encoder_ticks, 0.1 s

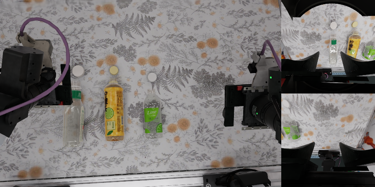R joints 4 63 60 -63 1 4, 216 -295 172, 41 -1 -91, -1 -100 1, 94. L joints -20 83 70 -50 -8 -15, 304 208 152, 45 -4 -89, -6 -100 1, 83. Camera 166 -17 777, 18 -2 -98, -7 -100 1
2097,2769,2734,1333,2062,2090,94,1817,2987,2844,1477,1958,1873,83

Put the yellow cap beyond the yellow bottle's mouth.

2097,2769,2734,1333,2062,2090,94,1923,2824,2764,1378,2000,1953,94
